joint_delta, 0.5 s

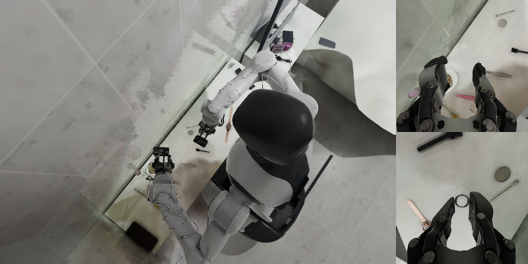R joints -9 -59 -8 -110 -22 -15 67, 293 -12 52, -5 26 -97, 99 14 -1, 23. L joints 96 -47 -104 -133 34 -31 -69, 361 235 185, 51 -48 -72, -78 -61 -14, 38. Camera 144 247 1383, 13 -17 -98, -78 -62 0

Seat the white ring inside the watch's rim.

R512655471389443380462497 L269529809551533573431501
